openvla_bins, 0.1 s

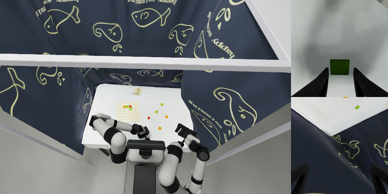R 270 214 1062, 5 -29 95, -87 -48 -10, 89. L -23 338 1350, 1 52 85, -88 41 -24, 36. Camera 1337, -1 -53 -85

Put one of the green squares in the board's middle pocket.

128 128 128 128 128 128 253 128 128 128 128 128 128 51
